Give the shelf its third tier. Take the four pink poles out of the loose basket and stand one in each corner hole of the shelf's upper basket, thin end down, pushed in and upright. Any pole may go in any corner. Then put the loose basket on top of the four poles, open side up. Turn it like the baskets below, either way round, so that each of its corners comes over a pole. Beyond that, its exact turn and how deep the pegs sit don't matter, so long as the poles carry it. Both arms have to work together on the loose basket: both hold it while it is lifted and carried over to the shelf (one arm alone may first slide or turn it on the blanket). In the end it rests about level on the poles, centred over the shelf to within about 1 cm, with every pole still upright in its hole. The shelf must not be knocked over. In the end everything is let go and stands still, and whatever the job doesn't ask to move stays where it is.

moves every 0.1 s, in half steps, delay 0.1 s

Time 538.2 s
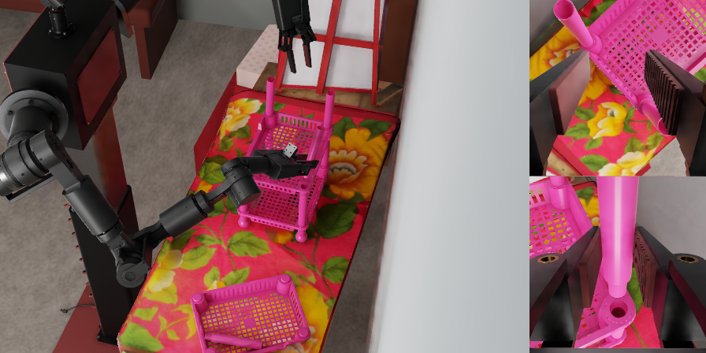C548 R534910634556558559573499432023e421895544 L528877696517594470413500451042e502840785

R492538492
R495530495
R498522499
R498518501
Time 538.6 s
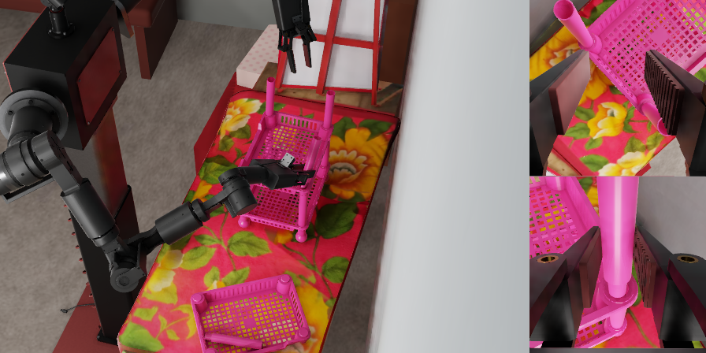C548 R532917632556558559573499432023e417897542 L528877696517594470413500451042e502840785

R502512501
R503510503
R501506502507500496490
R498502501512500491490
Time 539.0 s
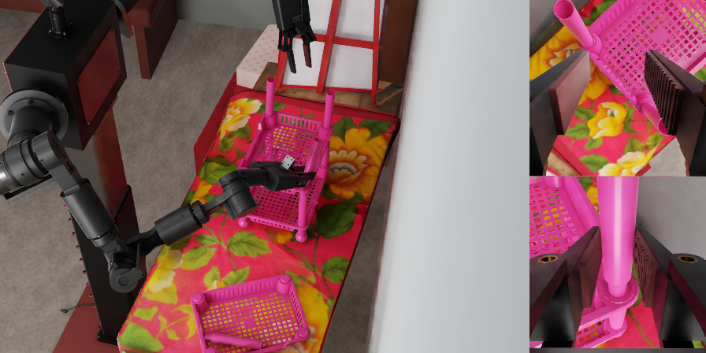C548 R533919632557557560573499432023e415899542 L528877696517594470413500451042e502840785

R494506491520502482490
R491508488527502476490
R485516483529502478490
R486514485530502480490
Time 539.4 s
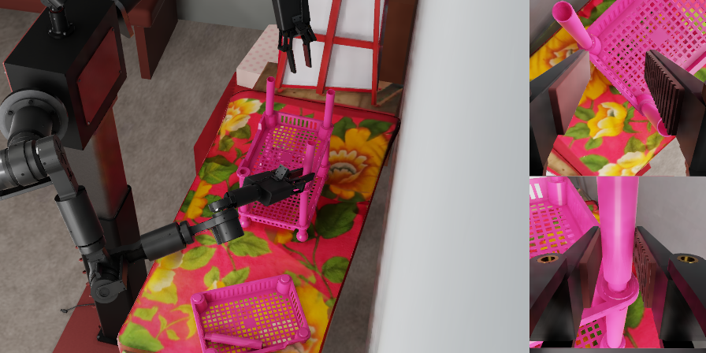C548 R532919631564538567573496432023e403905540 L528877696517594470413500451042e502840785

R491514488519502493490
R495510495509502502490
hold
hold
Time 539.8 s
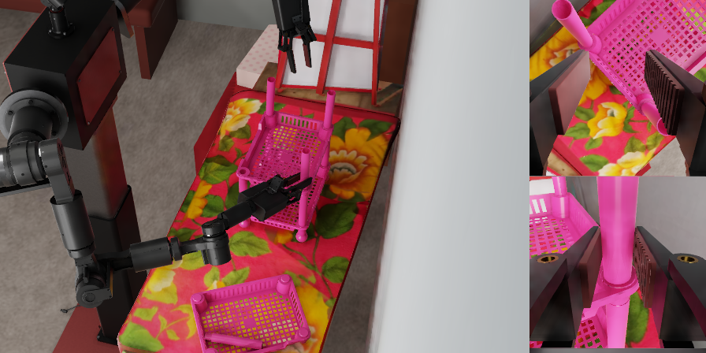C548 R530921629566527570573499431023e394909540 L528877696517594470413500451042e502840785

hold
hold
R501500502500500500522
R500500500500500500522
R500500500500500500520
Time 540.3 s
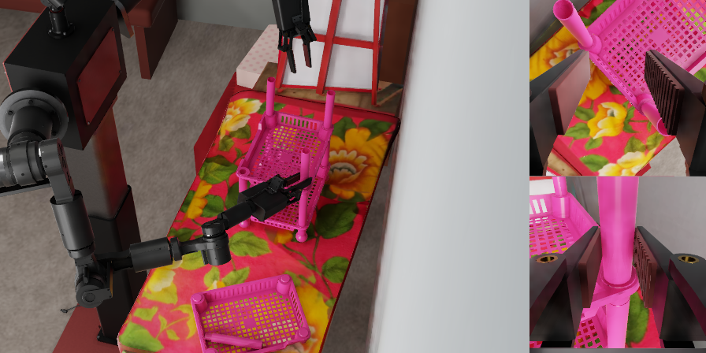C548 R530921629566527570573499431030e394909539 L528877696517594470413500451042e502840785

R500500500500500500507
hold
hold
hold
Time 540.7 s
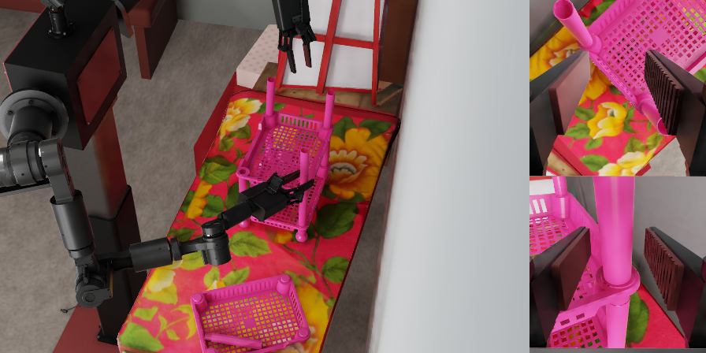C548 R530921629566527570573499431042e394909539 L528877696517594470413500451042e502840785

R480486480500500500505
R460474459500500500505
R445482434498502507508
R441490419495506514506
R448526408487512530500
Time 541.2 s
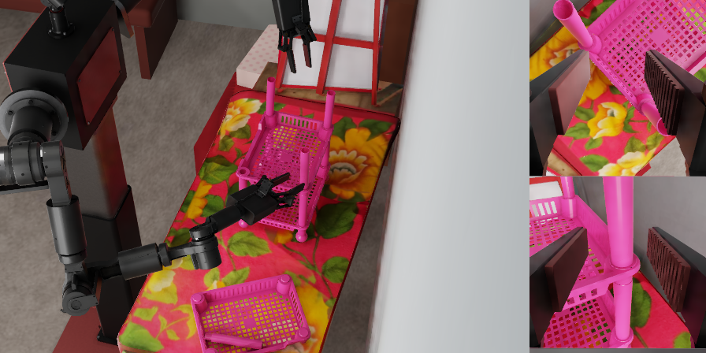C548 R521917621566529569572503431048e388908531 L528877696517594470413500451042e502840785

R456560404483516544500
R461568403477516546500
R462564407479518545500
R460560405479520545496
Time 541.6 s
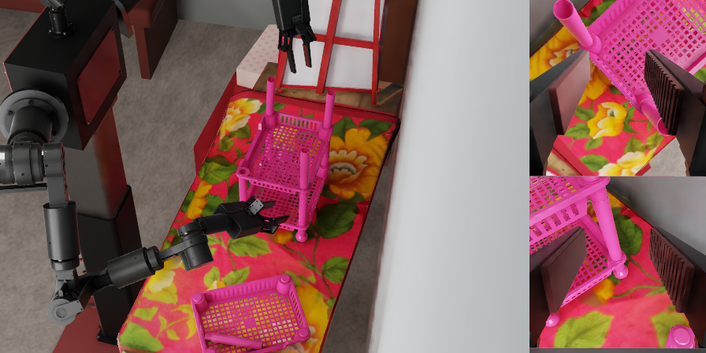C548 R511929602559557557559518421049e387904520 L528877696517594470413500451042e502840785

R458560406479520545500
R456560406479520545500
R454558407480522547500
R452558407480524547500
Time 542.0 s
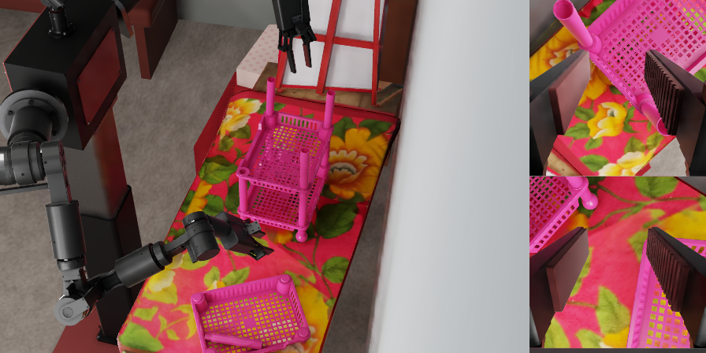C548 R501942583543581540539523411046e396899515 L528877696517594470413500451042e502840785

R453556409481524544500
R451558410481524544500
R451558410481524544500
R449556410480524547500
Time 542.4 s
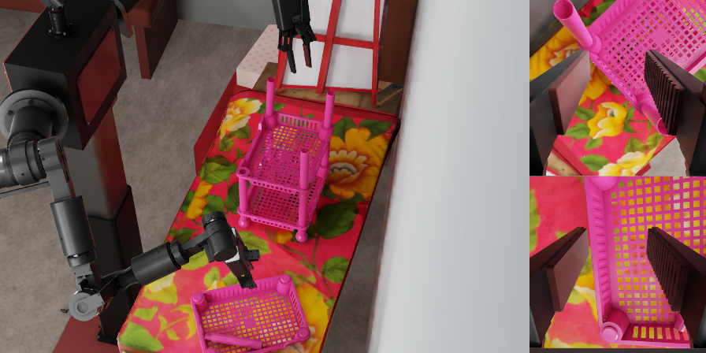C548 R491954564518596522514519403046e405894515 L528877696517594470413500451042e502840785

R447556411480526547500
R449558412481524546500
R448560415483524546500
R458566445487516530500
